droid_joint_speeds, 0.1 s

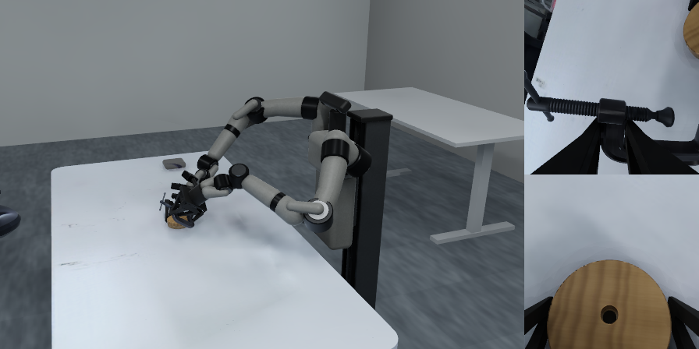R joints -86 34 -108 -74 90 -6 -19, 589 -97 14, 51 60 -62, 77 -64 0, 89. L joints -38 35 -36 -122 -8 55 -36, 618 36 108, 68 -38 -63, -74 -34 -59, 19. Torso joints 527. Base. Camera 853 1640 823, -30 -89 -34, -95 32 0

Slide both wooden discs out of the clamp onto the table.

[0.00, 0.00, 0.01, 0.00, 0.00, 0.00, 0.00, 0.00, -0.19, -0.31, -0.02, 0.26, 0.15, 0.74, -0.14, 1.00, 0.000, 0.000, 0.000, 0.00]
